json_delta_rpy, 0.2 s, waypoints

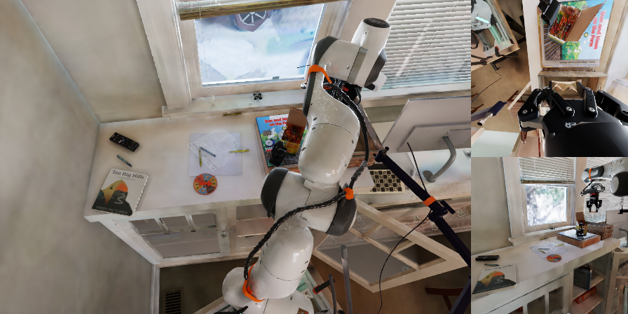R 387 -526 248, -4 3 -100, 93 -38 -5, 64. Camera -27 113 1013, 47 -25 -84, -47 -88 0

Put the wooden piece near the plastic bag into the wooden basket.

{"arm": {"position": {"x": -9.1, "y": -51.3, "z": -65.5}, "rotation": {"roll": 1.0, "pitch": -1.3, "yaw": 1.6}, "grip": 0.27}}
